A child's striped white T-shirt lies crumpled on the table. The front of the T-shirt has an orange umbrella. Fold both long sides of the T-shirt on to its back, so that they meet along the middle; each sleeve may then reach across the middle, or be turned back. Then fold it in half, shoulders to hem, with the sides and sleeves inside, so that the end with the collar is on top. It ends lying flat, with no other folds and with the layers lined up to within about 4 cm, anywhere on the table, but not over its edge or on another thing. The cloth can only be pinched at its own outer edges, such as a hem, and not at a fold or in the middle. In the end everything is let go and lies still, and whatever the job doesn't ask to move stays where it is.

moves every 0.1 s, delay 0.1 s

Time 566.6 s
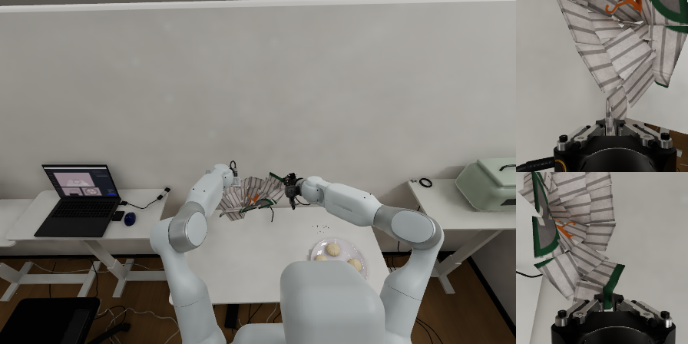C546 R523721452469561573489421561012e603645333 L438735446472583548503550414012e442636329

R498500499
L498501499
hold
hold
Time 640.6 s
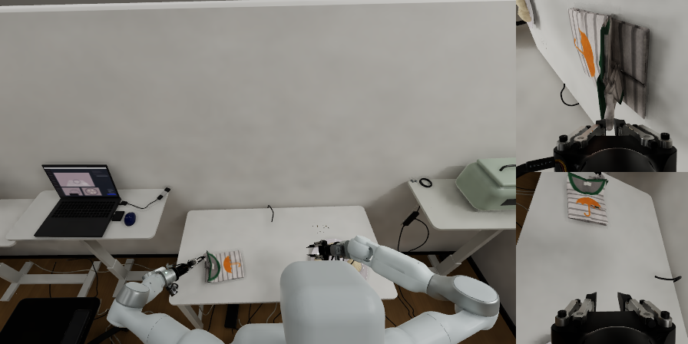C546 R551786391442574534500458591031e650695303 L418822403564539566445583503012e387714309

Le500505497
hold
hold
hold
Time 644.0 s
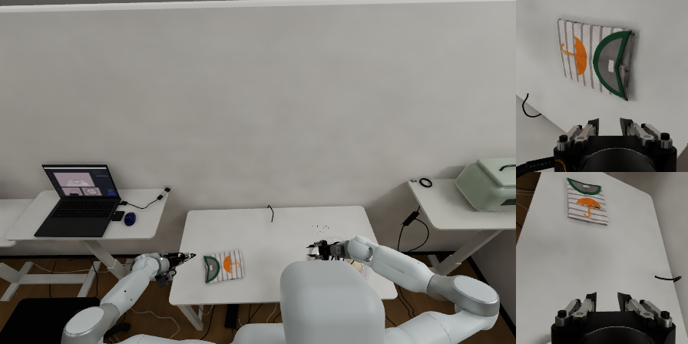C546 R551786391442574534500458591031e650695303 L407803395541573555420557484031e376693282

done
